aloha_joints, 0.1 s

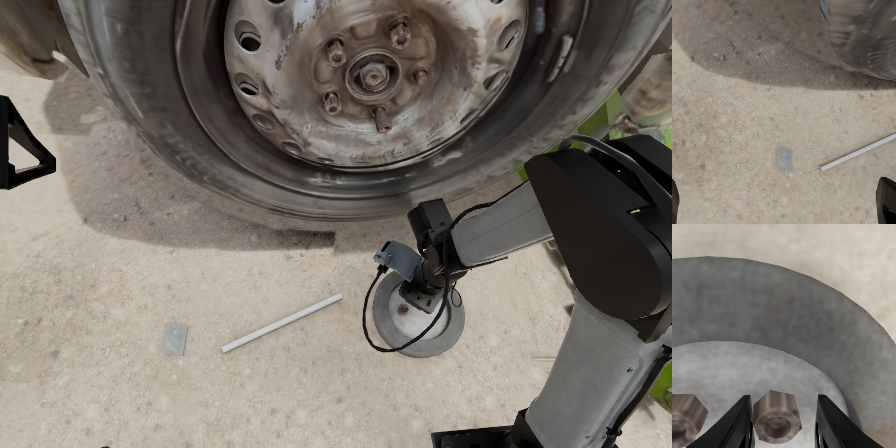R joints 11 117 41 -8 -1 -41, 277 -193 35, 10 3 -99, 79 -62 6, 33. L joints 13 77 99 -84 7 12, 275 289 454, 48 -2 -88, -2 -100 1, 98. Camera 55 7 699, 50 -7 -86, -8 -100 4
[0.219, 1.342, 1.725, -1.471, 0.126, 0.206, 1.00, 0.191, 2.042, 0.718, -0.144, -0.012, -0.715, 0.33]

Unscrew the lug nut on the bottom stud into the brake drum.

[0.219, 1.342, 1.725, -1.471, 0.126, 0.206, 1.00, 0.217, 1.861, 0.615, -0.191, -0.017, -0.621, 0.34]
